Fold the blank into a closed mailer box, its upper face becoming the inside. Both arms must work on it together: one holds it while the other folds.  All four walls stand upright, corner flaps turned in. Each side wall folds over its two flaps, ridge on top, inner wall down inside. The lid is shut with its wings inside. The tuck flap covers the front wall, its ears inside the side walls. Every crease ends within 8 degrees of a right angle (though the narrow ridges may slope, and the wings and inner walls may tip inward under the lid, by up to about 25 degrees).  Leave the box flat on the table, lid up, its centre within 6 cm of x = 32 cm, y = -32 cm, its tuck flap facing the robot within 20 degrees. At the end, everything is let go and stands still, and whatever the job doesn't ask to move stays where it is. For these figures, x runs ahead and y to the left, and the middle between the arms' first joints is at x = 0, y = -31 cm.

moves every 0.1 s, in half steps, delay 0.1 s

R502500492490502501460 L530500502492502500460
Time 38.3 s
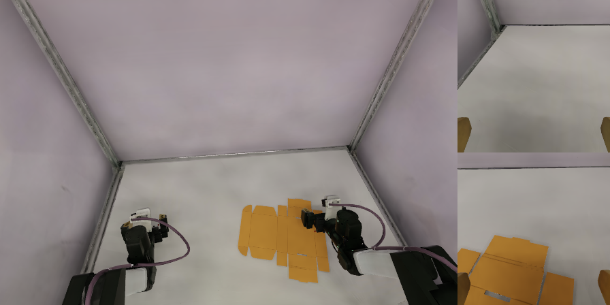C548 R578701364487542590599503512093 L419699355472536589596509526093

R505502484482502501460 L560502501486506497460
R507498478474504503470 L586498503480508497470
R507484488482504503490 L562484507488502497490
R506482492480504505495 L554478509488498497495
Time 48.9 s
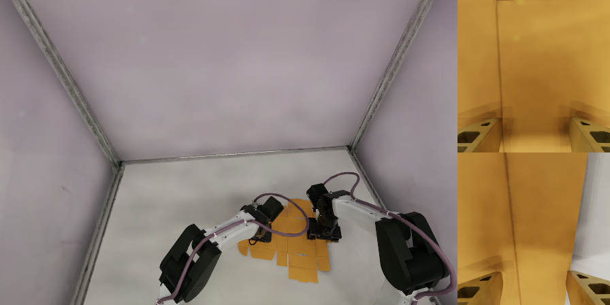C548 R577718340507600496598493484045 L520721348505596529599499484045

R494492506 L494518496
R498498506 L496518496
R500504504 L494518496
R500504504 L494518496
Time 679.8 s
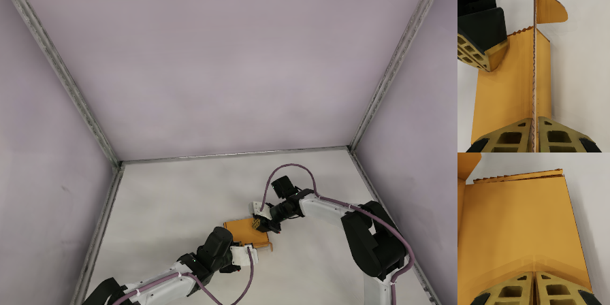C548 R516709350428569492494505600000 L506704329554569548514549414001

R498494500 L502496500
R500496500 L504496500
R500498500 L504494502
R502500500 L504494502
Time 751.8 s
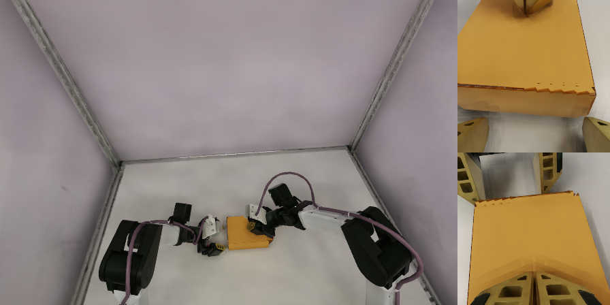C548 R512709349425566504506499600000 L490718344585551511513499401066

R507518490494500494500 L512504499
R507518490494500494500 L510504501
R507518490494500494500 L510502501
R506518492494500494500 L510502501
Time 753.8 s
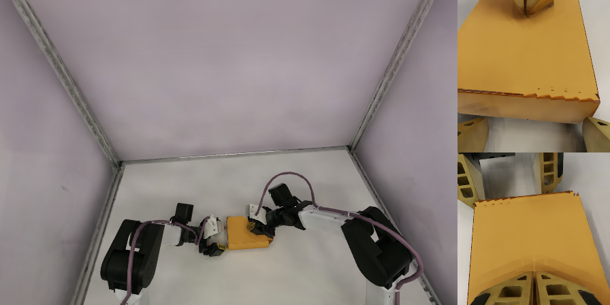C548 R512709349425566504506499600000 L492719344585551511513498401066

R506518492494500494500 L502502498
R507518490494500494500 L502504496
R507518490494500494500 L504504494
R506518492494500494500 L504504492
R506518492494500494500 L505504490
R507518490494500494500 L505504488
R507518490494500494500 L505502486
R506518492494500494500 L505500482
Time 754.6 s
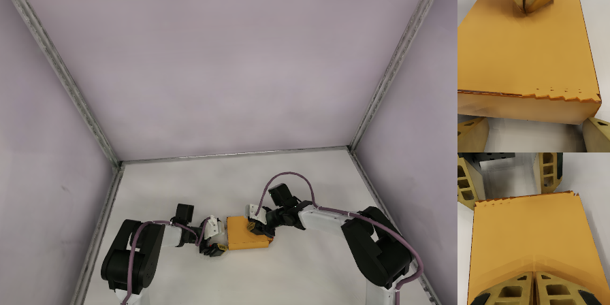C548 R512709349425566504506499600000 L492719344585551511514500401066

R507518490494500494500 L505498480
R507518490494500494500 L505494480
R507518490494500494500 L505494480
R507518490494500494500 L505494480
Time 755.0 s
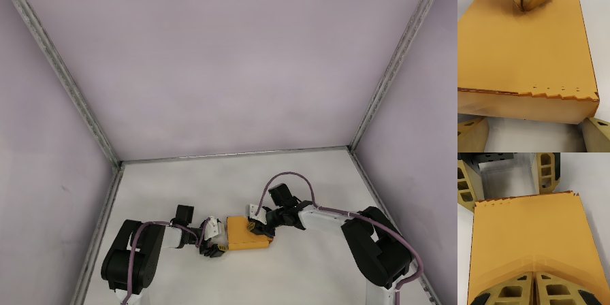C548 R512709349425566504506499600000 L492720343585551512514500401066

R506518492494500494500 L505494480
R506518492494500494500 L505494480
R507518490494500494500 L505496480
R507518490494500494500 L505496482
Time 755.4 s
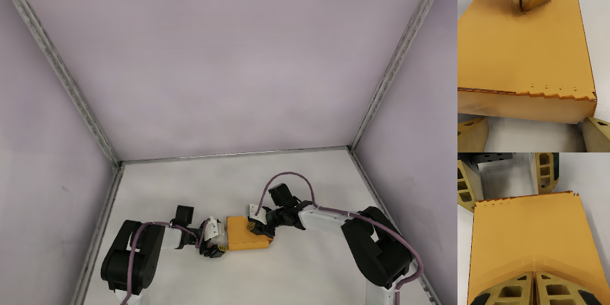C548 R512709349425566504506499600000 L492720343585551512514500401066

R507518490494500494500 L505494488
R507518490494500494500 L502496492
R507518490494500494500 L504494496
R507518490494500494500 L504494496
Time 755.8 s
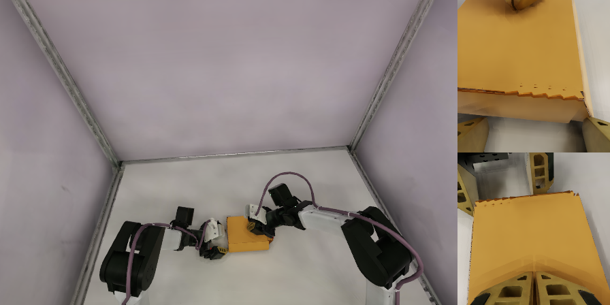C548 R512709349425566504506499600000 L492720341585551512514499401066

R507518490494500494500 L504494498
R507518490494500494500 L504494498
R507518490494500494500 L502494500
R507518490494500494500 L502494500
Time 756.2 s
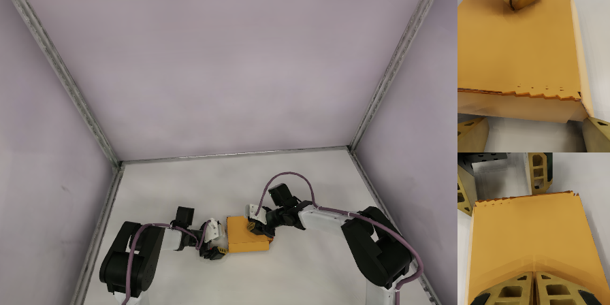C548 R512709349425566505506499600000 L492720341585552511514499401066

R507518490494500494500 L502496500
R507518490494500494500 L502496502
R507518490494500494500 L502496500
R507518490494500494500 L502496500
R507518490494500494500 L502496500
R507518490494500494500 L502496500
R506518492494500494500 L502496500
R507518490494500494500 L502496500
R507518490494500494500 L502494496
R507518490494500494500 L502492494
R507518490494500494500 L503490490
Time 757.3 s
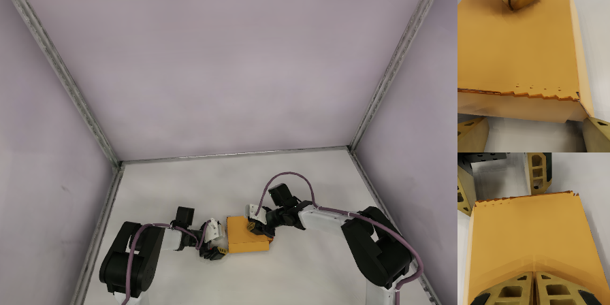C548 R512709349425566505506499600000 L492720341585552511514498401066

R507518490494500494500 L503488488
R507518490494500494500 L501486488
R507518490494500494500 L501484490
R507518490494500494500 L500484492
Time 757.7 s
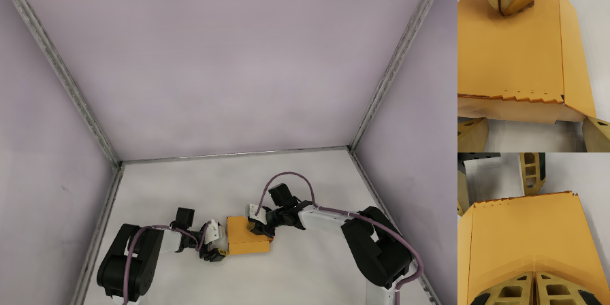C548 R512709349425566505506499600000 L492718339585552510513498401066

R507518490494500494500 L498484494
R507518490494500494500 L498484496
R507518490494500494500 L498484496
R507518490494500494500 L498484498
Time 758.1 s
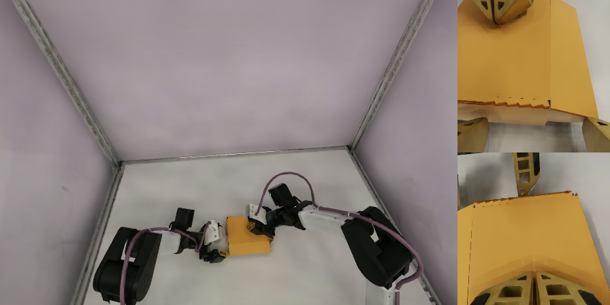C548 R512709349425566505506499600000 L493716337585552510513498401066

R507518490494500494500 L498484500
R507518490494500496500 L498488500
R507518490494500496500 L498494502
R507518490494500494500 L498496504
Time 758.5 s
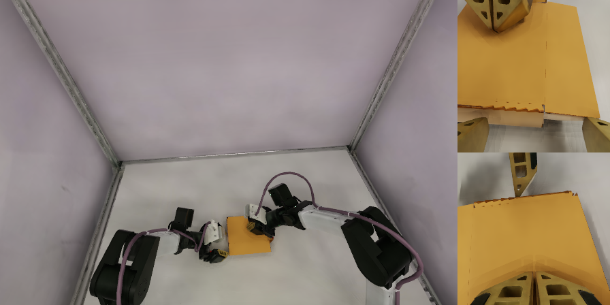C548 R512709349425566505506499600000 L493714336585552510513498401066

R507518490494500494500 L498498504
R507518490494500494500 L498498504
R507518490494500496500 L498498504
R507518490494500496500 L498498504
R507518490494500494500 L498498504
R507518490494500494500 L498498504
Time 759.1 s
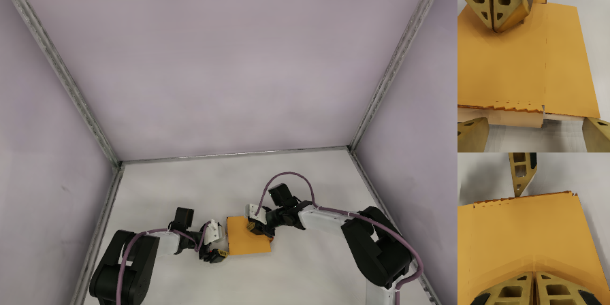C548 R512709349425566505506499600000 L493714336585552510513497401066

R507518490494500494500 L498498504
R507518490494500496500 L498498504
R507518490494500496500 L498498504
R507518490494500494500 L498498504
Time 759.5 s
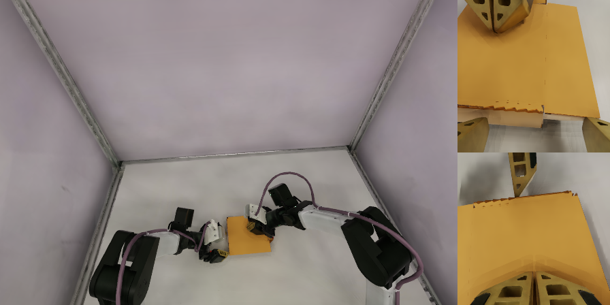C548 R512709349425566505506499600000 L493714336585551510513497401066

R507518490494500494500 L498494502
R507518490494500494500 L498490500
R507518490494500496500 L498484500
R507518490494500496500 L498482500
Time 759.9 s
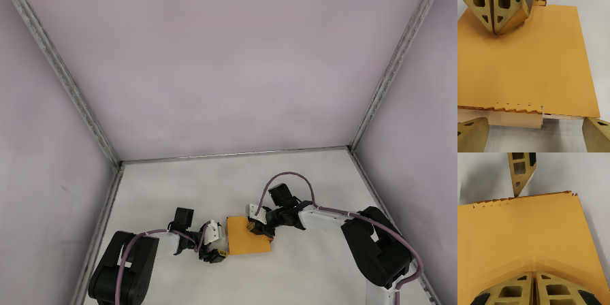C548 R512709349425566505506499600000 L493713336585551510513498401066

R507518490494500494500 L498482502
R507518490494500494500 L498484502
R507518490494500494500 L498484504
R507518490494500494500 L498484506
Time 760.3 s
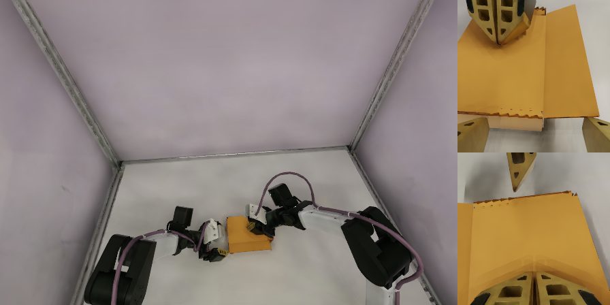C548 R512709349425566505506499600000 L493711336586551511513500401066

R507518490494500494500 L497482510
R507518490494500494500 L497480516
R507518490494500494500 L497480520
R507518490494500494500 L497478524
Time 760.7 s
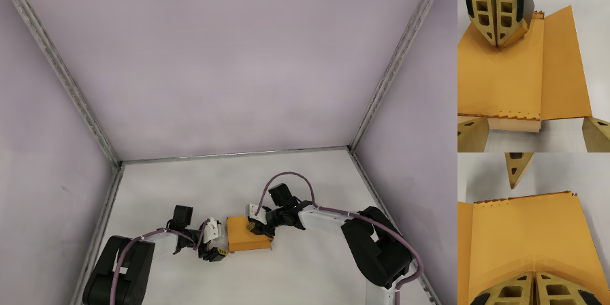C548 R512709349425566505506499600000 L493709336586551510513498401066

R507518490494500494500 L497478526
R507518490494500494500 L496478530
R507518490494500494500 L496478532
R507518490494500496500 L496480534
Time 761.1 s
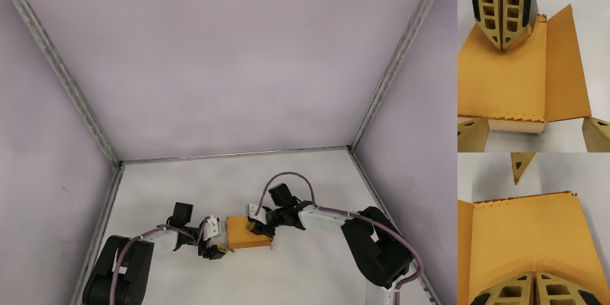C548 R512709349425566505506499600000 L493707337585551509513496401066

R507518490494500496500 L498484534
R507518490494500494500 L498488532
R507518490494500494500 L499494526
R507518490494500494500 L499498520
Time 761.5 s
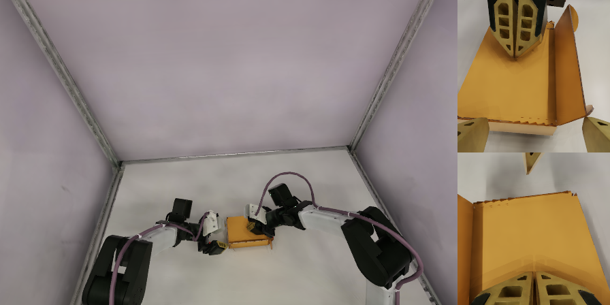C548 R512709349425566505506499600000 L492705340585551511514497401066

R507518490492500494500 L499502518
R507518490494500496500 L499502516
R507518490494500496500 L499502516
R507518490494500494500 L499504516
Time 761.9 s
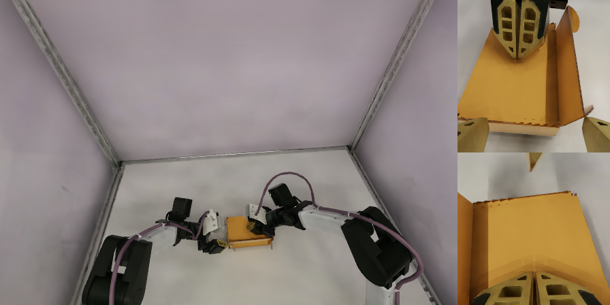C548 R512709349425566505506499600000 L493704341585551511514498401066

R507518490492500494500 L499504514
R507518490492500494500 L499504512
R507518488492500494500 L497504512
R507518488492500494500 L497504512
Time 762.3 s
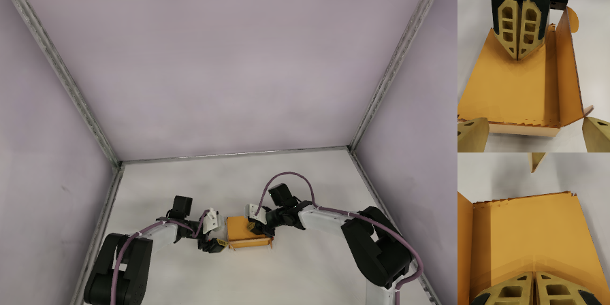C548 R512709349425566505506499600000 L493704341586551509513496401066

R507518488492500496500 L497504512506498502500
R507518488492500496500 L497504510506496502500
R507518488492500494500 L497504510506496502500
R507518488492500494500 L497504510506496502500
R507518488492500496500 L497504510506498502500
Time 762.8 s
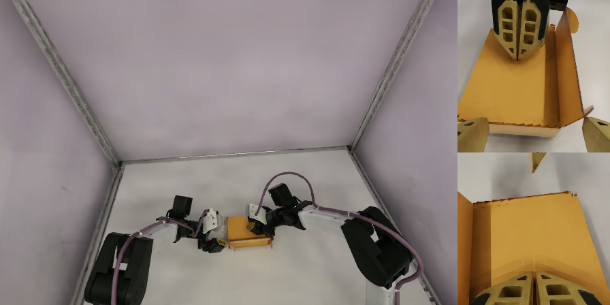C548 R512709349425566505506499600000 L493704341586550509512496401066

R507518488492500496500 L498504508506498502500
R507518486492500496500 L498504506
R509518486492500494500 L498504502
R509518484490500493500 L498506498
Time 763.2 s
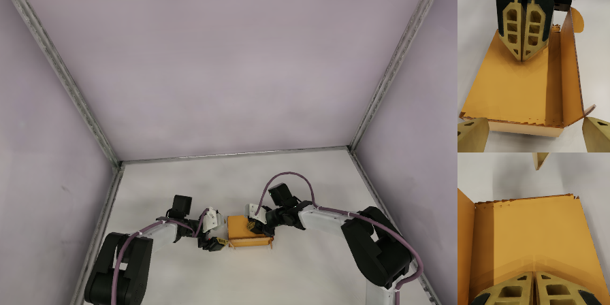C548 R512709350425566506506498600000 L493704343586550511513499401066

R509518484490500495500 L498506496
R507518484490498495500 L498506494
R507518484490498495500 L498506494
R509518484490500495500 L498506494
R509518484490500495500 L498506494
R509518484490500495500 L498506494
R507514490490500493500 L494504496
R504508496490500493500 L490504495
R504500496490498495500 L482498493
R504490496492498496500 L474494491
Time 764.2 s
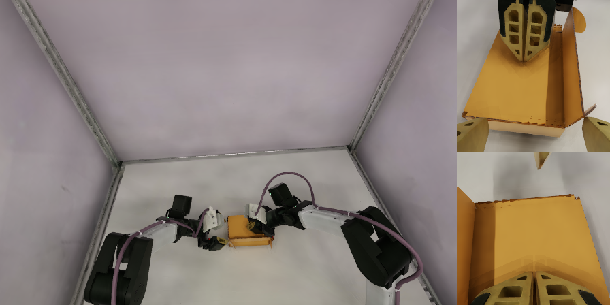C548 R511709350425566506506498600000 L492704343586550512513500401066

R506480496492498496500 L473480485
R510470497494500496500 L469466478494500502500
R510462497494500498500 L473452475494500500500
R512452497 L481438473
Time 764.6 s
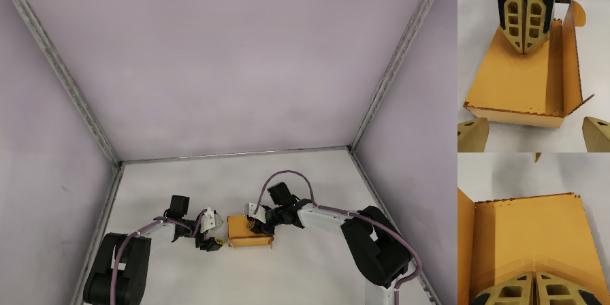C548 R512709350427568505507500600000 L490704343585551512514500401066

R510452499 L487446479
R508452498 L489460483
R508452500 L491472485494502498500
R508452502 L491472489
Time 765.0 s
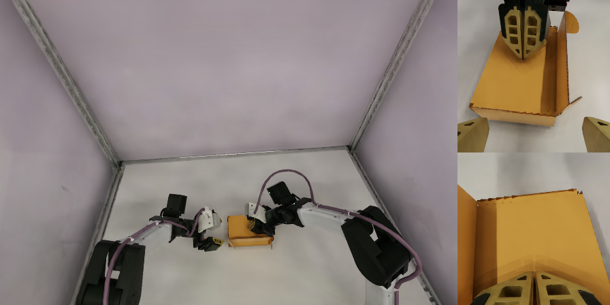C548 R512709349428569504507502600000 L489700341585551512514501401066

R506452502 L490472491
R506452502 L492470494
R502454502504498504500 L494474492
R500456506506498506500 L499478490
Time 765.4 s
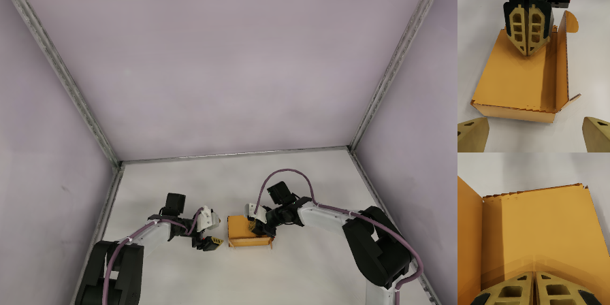C548 R513709348430571501507505600000 L488699341585552512514500401066

R493460514510498509500 L501488490
R493472514508498508500 L500496492
R495484510506498506500 L500500496
R496494504502498506500
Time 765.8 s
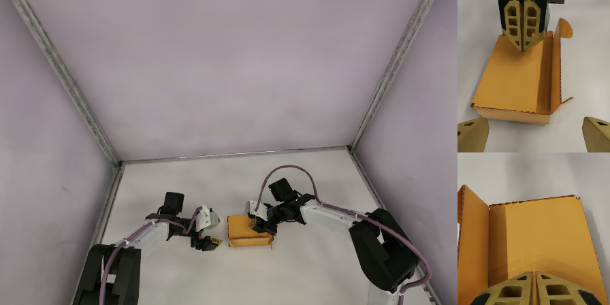C548 R513704349429570503507503600000 L488697340586551510513499401066

R494496502502498506500
R494496502
R494496502
R496498504
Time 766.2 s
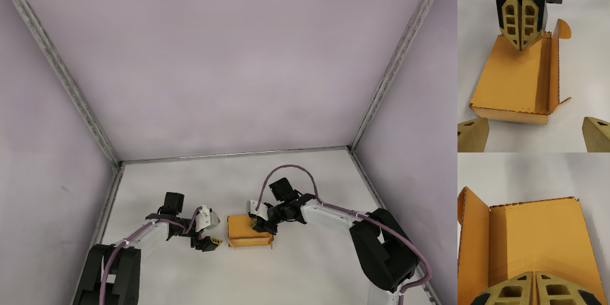C548 R513704349428569502506503600000 L488697340586551510513498401066

R496500504
hold
hold
R500504500
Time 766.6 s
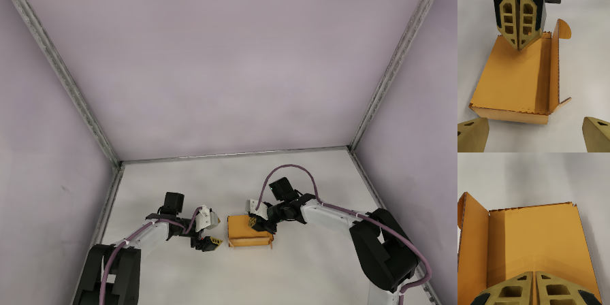C548 R513703349427568503505502600000 L488697340586551510513498401066

R502506498
R502506496
R502506496
R518500495 L504500498499500510484
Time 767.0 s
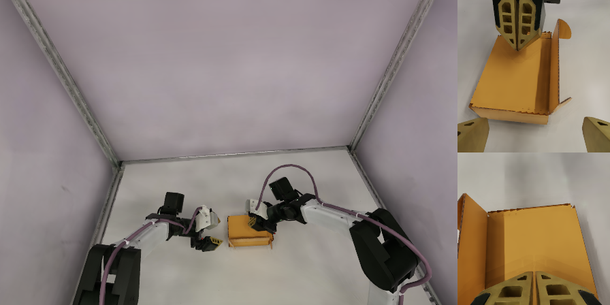C548 R513703349427568503505501600000 L488697340586551510513498401066

R534494492 L510498497499502518484
R551492489 L514496497498504528491
R559488483 L516496493498506534500
R561494475496496498500 L517500487496508540500
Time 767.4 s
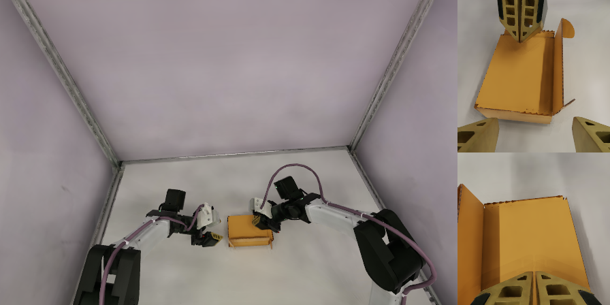C548 R516702351426567505507500600000 L488695341584554510513499401051

R562502469492496496500 L513506483494506542500
R558516465490496495500 L509510482494506544500
R554522463490494495500 L507514480494506544500
R544532464490494495500 L511518483494506546489
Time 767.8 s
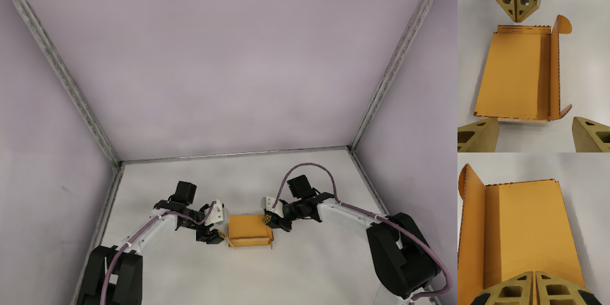C548 R525700351426567507508498600000 L492693341575566507509500400051

R536536468492494496500 L513524485494504546489
R522528471492496498500 L507528486494502538494
R511518475492496498500 L507538488490500538500
R505508482494496500500 L507544490488498539500
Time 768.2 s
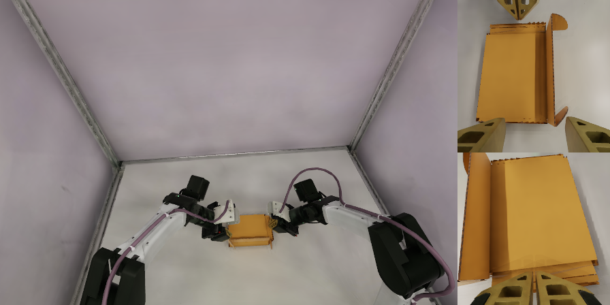C548 R531705348427568505507500600000 L496690340564577505504503400041

R503506484494496500500 L506542494490496534500
R503506484494498498500 L506540492490496534500
R505506486494498498500 L502540492490496532500
R505508486494498498500 L506536496492496532500
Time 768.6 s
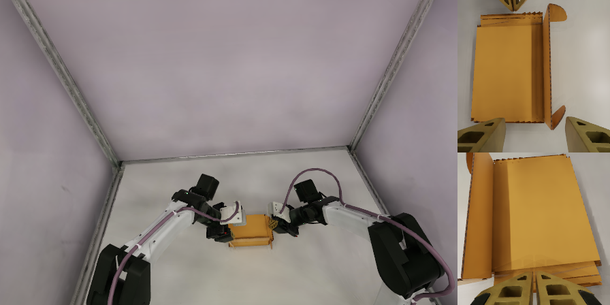C548 R531705348426568505506500600000 L498691339556583504503502400041

R505508486494500498500 L508536494492498532500
R505506488494500498500 L508536492492498534500
R503504490 L506536494492498532500
R502500496 L500538494492496528500
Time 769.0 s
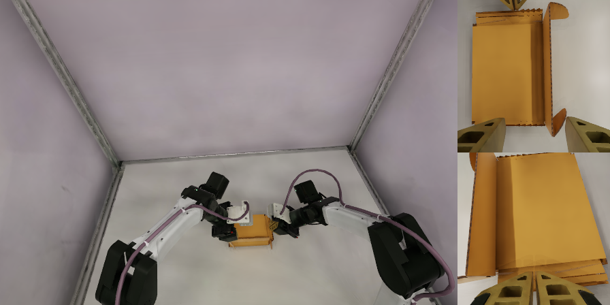C548 R531706347427568503505501600000 L501691339547588503502502400041

L492536494493496522500
L490534493493496518500
L492532496493496516500
R500498502 L494532498493496514500
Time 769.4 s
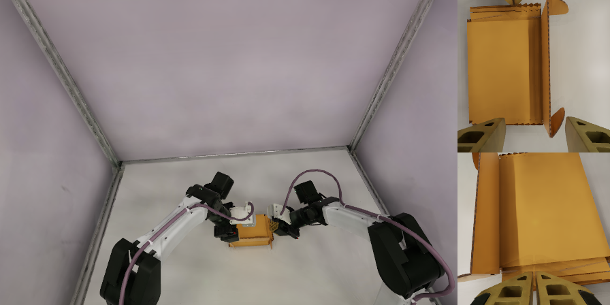C548 R532706346427568502505502600000 L502692339542590502502501400041

R500498502 L496530498495496514500
L496528496495498512500
R500498502 L498516496498500508500
R500498502 L498506498
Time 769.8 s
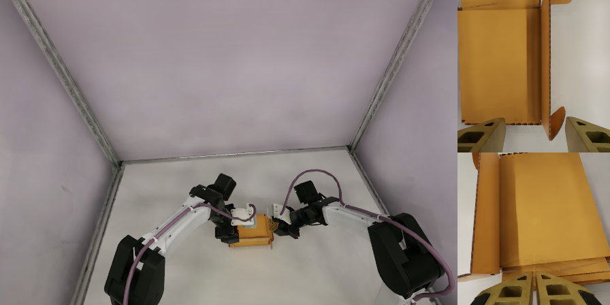C548 R532706346427568502505502600000 L501696338538593501503499400041

R498498502
hold
hold
hold
